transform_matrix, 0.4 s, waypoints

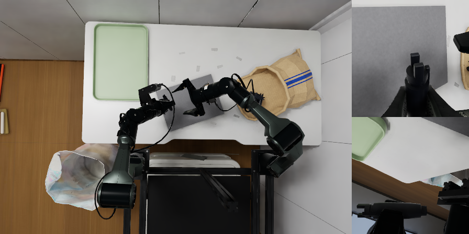R 261 115 170, -19 72 -66, -82 -48 -29, 99. L 254 172 169, 35 -56 -75, 20 -74 64, 13. Camera 160 190 1116, 4 -6 -100, 2 -100 6
right matrix: 0.534 -0.824 -0.188 0.261 -0.492 -0.483 0.724 0.115 -0.688 -0.295 -0.664 0.170; gripper: 0.099
left matrix: 0.914 0.202 0.351 0.254 0.378 -0.738 -0.559 0.172 0.146 0.644 -0.751 0.169; gripper: 0.013

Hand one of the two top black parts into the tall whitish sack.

right matrix: 0.673 -0.718 -0.177 0.276 -0.519 -0.629 0.579 0.009 -0.527 -0.297 -0.796 0.156; gripper: 0.100
left matrix: 0.832 0.453 0.320 0.231 0.552 -0.736 -0.393 0.336 0.057 0.503 -0.862 0.149; gripper: 0.000
